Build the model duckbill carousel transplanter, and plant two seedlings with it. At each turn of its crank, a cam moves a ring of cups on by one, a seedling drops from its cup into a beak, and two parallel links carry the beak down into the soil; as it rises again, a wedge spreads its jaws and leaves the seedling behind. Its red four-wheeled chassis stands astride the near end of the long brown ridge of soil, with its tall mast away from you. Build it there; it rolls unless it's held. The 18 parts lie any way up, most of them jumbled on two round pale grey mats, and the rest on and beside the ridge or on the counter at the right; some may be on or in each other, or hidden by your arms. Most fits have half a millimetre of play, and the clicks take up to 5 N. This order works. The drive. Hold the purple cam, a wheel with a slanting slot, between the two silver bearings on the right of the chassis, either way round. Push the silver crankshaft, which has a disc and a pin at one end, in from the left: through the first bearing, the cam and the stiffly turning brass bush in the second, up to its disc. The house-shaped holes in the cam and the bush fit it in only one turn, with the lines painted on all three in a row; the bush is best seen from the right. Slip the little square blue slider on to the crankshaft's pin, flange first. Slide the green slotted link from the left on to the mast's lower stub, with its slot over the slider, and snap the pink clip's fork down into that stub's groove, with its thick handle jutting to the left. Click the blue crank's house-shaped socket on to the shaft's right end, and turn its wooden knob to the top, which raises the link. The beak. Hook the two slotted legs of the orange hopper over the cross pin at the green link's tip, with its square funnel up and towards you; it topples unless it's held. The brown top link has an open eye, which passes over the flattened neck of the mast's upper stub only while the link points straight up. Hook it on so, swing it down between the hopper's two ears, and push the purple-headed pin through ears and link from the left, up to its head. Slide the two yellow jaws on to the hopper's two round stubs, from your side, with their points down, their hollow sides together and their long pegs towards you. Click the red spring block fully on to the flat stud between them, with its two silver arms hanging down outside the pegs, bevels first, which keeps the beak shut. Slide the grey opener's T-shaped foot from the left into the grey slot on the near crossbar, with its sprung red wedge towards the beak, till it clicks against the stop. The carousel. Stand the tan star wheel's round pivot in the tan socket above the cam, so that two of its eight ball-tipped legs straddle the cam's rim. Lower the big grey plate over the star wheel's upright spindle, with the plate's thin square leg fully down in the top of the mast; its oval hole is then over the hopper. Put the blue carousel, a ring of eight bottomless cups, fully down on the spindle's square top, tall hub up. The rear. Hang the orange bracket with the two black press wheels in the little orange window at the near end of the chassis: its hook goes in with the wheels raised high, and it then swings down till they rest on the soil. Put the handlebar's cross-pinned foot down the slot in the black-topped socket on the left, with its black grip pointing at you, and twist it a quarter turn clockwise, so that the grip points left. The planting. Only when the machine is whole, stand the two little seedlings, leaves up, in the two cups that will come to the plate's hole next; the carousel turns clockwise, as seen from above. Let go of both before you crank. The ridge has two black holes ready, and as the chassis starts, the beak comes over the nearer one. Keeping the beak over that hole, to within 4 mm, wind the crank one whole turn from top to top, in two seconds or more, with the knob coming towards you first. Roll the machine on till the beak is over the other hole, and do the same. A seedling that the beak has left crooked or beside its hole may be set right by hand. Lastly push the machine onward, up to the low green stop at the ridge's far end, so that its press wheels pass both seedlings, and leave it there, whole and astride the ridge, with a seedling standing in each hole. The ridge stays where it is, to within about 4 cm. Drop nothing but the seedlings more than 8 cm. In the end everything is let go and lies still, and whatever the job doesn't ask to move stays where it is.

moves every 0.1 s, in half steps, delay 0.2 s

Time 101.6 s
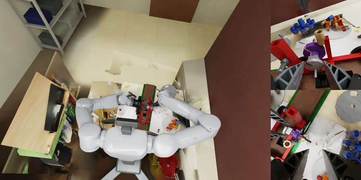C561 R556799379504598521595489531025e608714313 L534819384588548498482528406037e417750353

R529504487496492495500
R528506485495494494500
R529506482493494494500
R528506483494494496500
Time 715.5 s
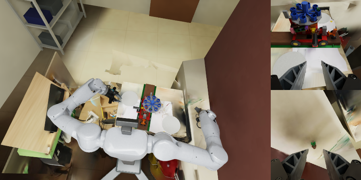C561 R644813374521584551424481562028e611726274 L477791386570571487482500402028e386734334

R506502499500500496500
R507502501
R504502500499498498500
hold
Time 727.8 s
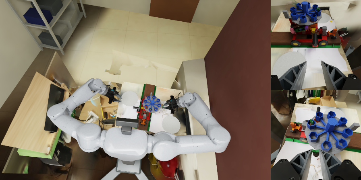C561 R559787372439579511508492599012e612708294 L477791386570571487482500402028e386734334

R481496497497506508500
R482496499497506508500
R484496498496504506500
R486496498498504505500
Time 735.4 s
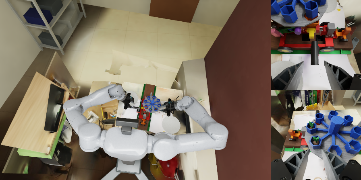C561 R554795371431571512518500598022e612708298 L502808381553585491482501402039e402744348

R518502501 L519528494500502504500
R520502500 L516528493
R518502501 L515524495502500504500
R516508511 L507514497
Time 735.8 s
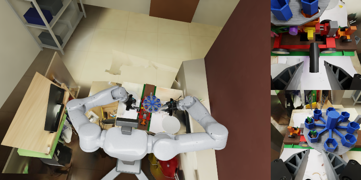C561 R557795371431572513518499598022e612708298 L505813380550586491481500402039e406746349

R514512518 L503506497
R513514520
R512514523 Le500492504
R512514523 Le500490504
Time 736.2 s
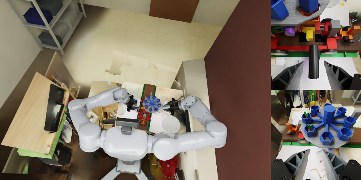C561 R561797373431571513518500598022e611708302 L507815379549587492482501402039e408747350

R512514521
R511512519
R506508513
R505506511500500500510
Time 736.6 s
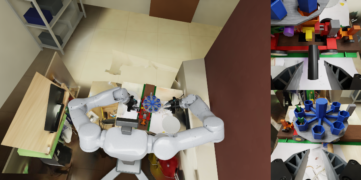C561 R564800378431571513518500598022e609707308 L507816379549587491481501402039e408746350

R506506513501500502510
R506506513501500502506
R505508511
R505506511
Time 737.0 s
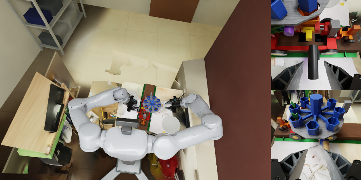C561 R566802380431571514519499598031e608708311 L507816379549587491481501402039e408746350

R503504512
R502504510
R501504508
R501504508
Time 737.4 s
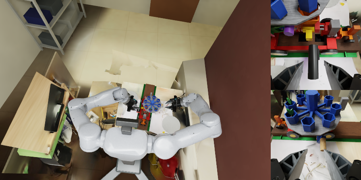C561 R568803382431571514519499598031e607708314 L507816379549587491481501402039e408746350

R501502508
R501502506
R499500507
R498500505
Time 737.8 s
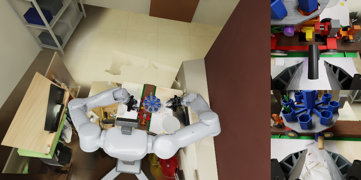C561 R569804383431571514519499598031e606709316 L507816379549587491481501402039e408746350

R498500505
R500500504
R499500507
R499500507
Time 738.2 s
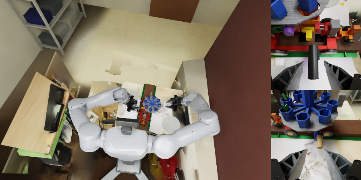C561 R569805384431571513519499598031e606709317 L507816379549587491481501402039e408746350

R499500507
R501500506
R498502505
R498502505
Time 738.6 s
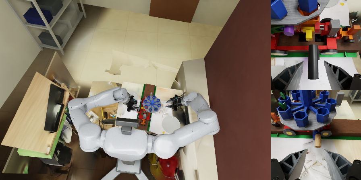C561 R570805385431571514519499598031e606710318 L507816379549587491481501402039e408746350

R499500507
R498498505
R496498502
R496498502
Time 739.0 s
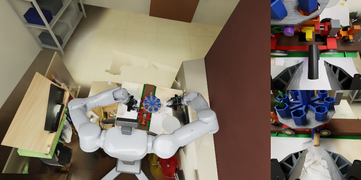C561 R570806386431571513519499598031e605710319 L507816379549587491481501402039e408746350

R496498502
R496498502
R496498502
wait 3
R494506501 L504506498
R487512501 L508512499
R486514502 L511516495
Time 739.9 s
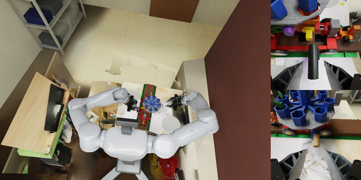C561 R570806386431571513518499598031e605711319 L507816379549587492482501402039e408746350

R486512502 L511514495
R487512501 L509514496
R487510501 L509512496
R490510502 L508512494
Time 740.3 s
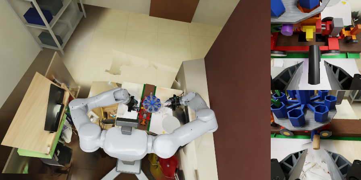C561 R567808386431571513518499598031e604711321 L508818379549587492482501402039e409747350

R490508502 L506510495
R492508501 L506508495
R494508501 L507508497
R494508501 L507508497
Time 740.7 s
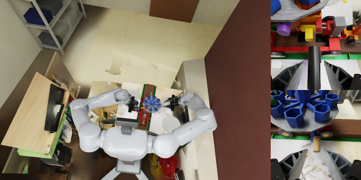C561 R566810387431571513518499598031e604712322 L509820379549587492482501402039e410748351

R494506501 L505508496
R495504502 L505506496
R495504502 L506506495
R496504502 L505504498
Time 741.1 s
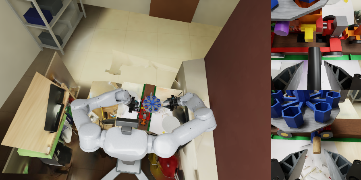C561 R564811387431571513518500598031e603712323 L510822379549587492482501402039e411749351

R496504502 L505504496
R496504502 L505506496
R496504502 L506506495
R496504502 L505506498
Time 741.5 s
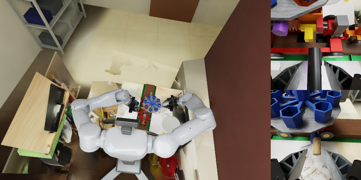C561 R564812387431571513518500598031e603713323 L510822379549587492482501402039e411749351

R495504502 L505506498
R495504502 L505506496
R496504502 L506506495
R496506502 L506506495
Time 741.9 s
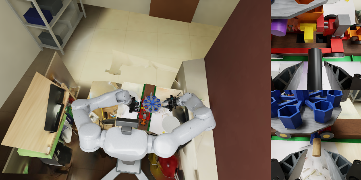C561 R563812387431571513518500598031e603713324 L511823379549587492482501402039e412750351

R496504502 L505504496
L503502497
L503502497
R501500502500500500492 L503502497499500498492
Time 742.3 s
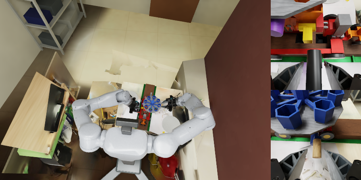C561 R562813387431571513518500598031e602713324 L511824379549587492482501402039e412750351

R501500502500500500492 L504500498499500498492
R500500500500500500484 L500500500498500501484
R500500500500500500485 L501498502500500500484
R500500500500500500488 L502498499500500500484
R500500500500500500490 L500498500500500500492
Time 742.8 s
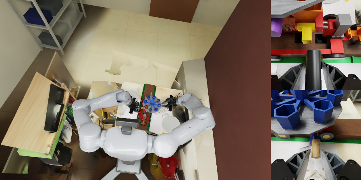C561 R562813388431571513518500598017e602713324 L511825378549587491482500402028e413750351

R500500500500500500494 L500498500500500500492
R500500500500500500494 L502498499500500500492
R500500500500500500494 L502498499
hold
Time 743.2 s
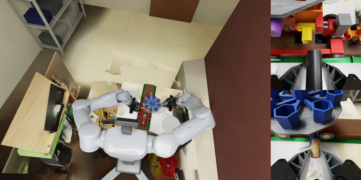C561 R562813388431571513518500598015e602713324 L511825378549587491482500402028e413750351

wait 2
R499502494 L500500496
R497502488 L498500490
R498500486 L498500486
R498500486 L498500486
R498500490 L499500492
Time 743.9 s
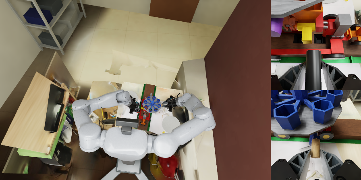C561 R562813387431571513518499598015e603713324 L511824377549587491482500402028e412751350

R499500492 L499500492
R498500490 L498500490
R498500490 L498500490
R498500490 L499500492
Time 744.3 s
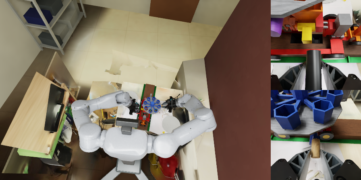C561 R561813385431571513518499598015e603713322 L511825375549587491482500402028e411751350

R499500492 L499500492
R499500492 L499500492
R499500494 L499500494
R499500494 L499500494
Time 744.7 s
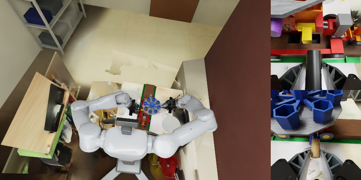C561 R561813383431571513518499598015e604712321 L510825374549587491482500402028e410751349

R499500494 L499500494
R499500492 L499500494
R499500492 L499500494
R499500492 L499500494
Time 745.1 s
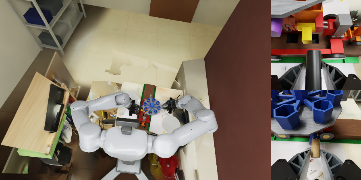C561 R561813382431571513518499598015e605712320 L510825373549587491482500402028e410751349

R499502494 L499500492
R499502494 L499500492
R499500492 L499500494
R499500492 L499500494
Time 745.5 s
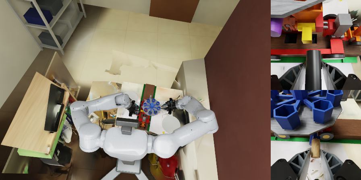C561 R561813381430571513518499598015e605712319 L510825372549587491482500402028e409751348

R499500494 L498500496
hold
hold
hold
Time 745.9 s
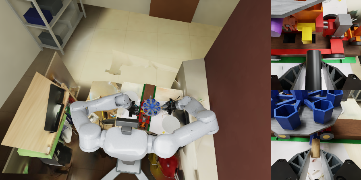C561 R560813380430571513518499598015e605712318 L510825371549587491482500402028e409751348

R499500503 L500500500
R500500504 L501502502
R500500504
hold
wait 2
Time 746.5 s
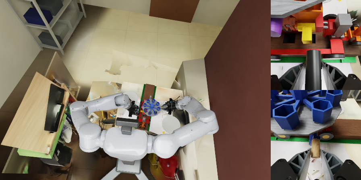C561 R560813380431571513518499598015e605712319 L510825371549587491482500402028e409751348

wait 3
R497500497 L501502497
R495500494 L499502494501502502490
R495500494 L499502494
R494500492 L499502492
R495500489 L500502489
R495500489 L500502489
R494500492 L499502492
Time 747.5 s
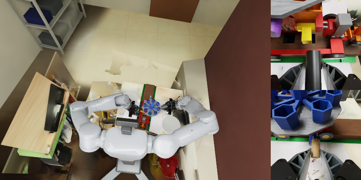C561 R560813380431571514519499598015e606712318 L510825371548587491481501402028e409751348

R495500494 L499502492
R495500494 L499502492
R497500497 L500502496
R497500499 L502502499
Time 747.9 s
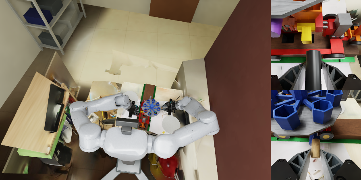C561 R560813379431571514519499598015e606711318 L510825370548587491481501402028e409751348

R496500502 L501502502
R497500503 L502502504
R497500503 L502502504
R497500503 L502502504
R499500503 L502502504
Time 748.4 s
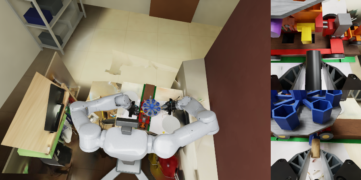C561 R560813380431571514519499598015e606712318 L510825370548587491481501402028e409751348

R497500503 L502502504
R497500503 L502502504
L502502504
hold
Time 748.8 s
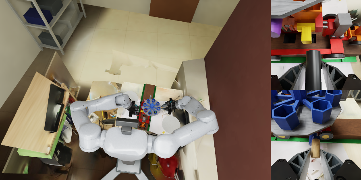C561 R560813381431571513519500598015e605712319 L510825371548587491481501402028e409751348

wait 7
R497500497 L501502497
R494500496 L500502496
R494500496 L500502496
R494500496 L500502496
R494500496 L500502496
R494500496 L500502496
R494500496 L500502496
R494500496 L500502496
R494500496 L500502496
R494500496 L500502496
R495500494 L501500497
R496500491 L501498497
R496498491 L500498496499500498490
R496500491500496500490 L500500496
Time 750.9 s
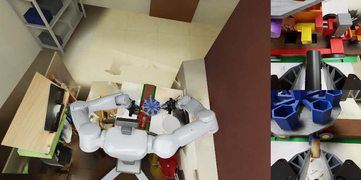C561 R560813381431571514519499598015e605712319 L510825372548587491481501402028e409751348

R497500493
R496500495
R496500495
R496500495
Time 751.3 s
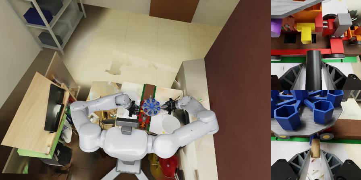C561 R560813381431571513518499598015e605712318 L510825371549587491481501402028e409751348

R496500495
R496500495
R496500495
R496500495
R496500491
R493498485
R493500484
R494500481
R494502481
R494504481
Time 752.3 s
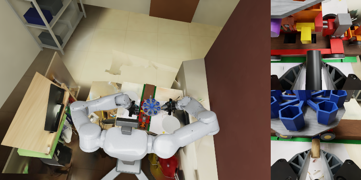C561 R560813379431571513518499598015e606711317 L510825371549587491481501402028e409751348

R494504483
R495506485
R496506486
R495508485
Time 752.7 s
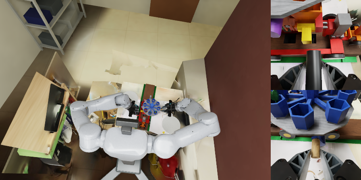C561 R559814376431571513517499598015e607711315 L510825371549587491481501402028e409751348

R495512485
R495514485
R496516486
R495516489
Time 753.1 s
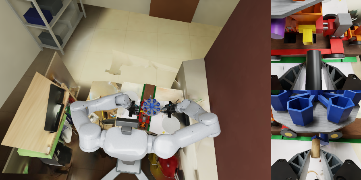C561 R559816374431571513517499598015e607712315 L510825371549587491481501402028e409751348

R496518491
R497518493
R498518496
R499518498
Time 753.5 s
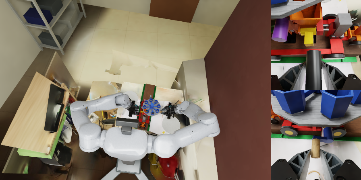C561 R559819373431571513518499598015e607713316 L510825371549587491481501402028e409751348

R498520501
R500520504
R501518506
R500516509
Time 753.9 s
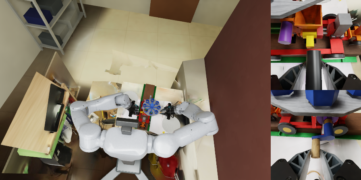C561 R559822373431571513517499598015e606715318 L510825371549587491481501402028e409751348

R500510504
R499508507
R500510511
R500508509
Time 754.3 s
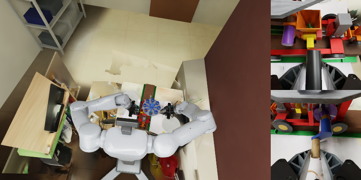C561 R559825375431571513517499598015e604717321 L510825371549587491481501402028e409751348

R500504511
R501504513
R500502511
R501500513
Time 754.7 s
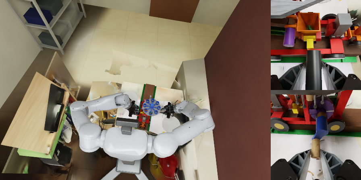C561 R560826377431571512517500598015e603718323 L510825371549587491481501402028e409751348

R501498517
R500498515
R500494515
R501492517
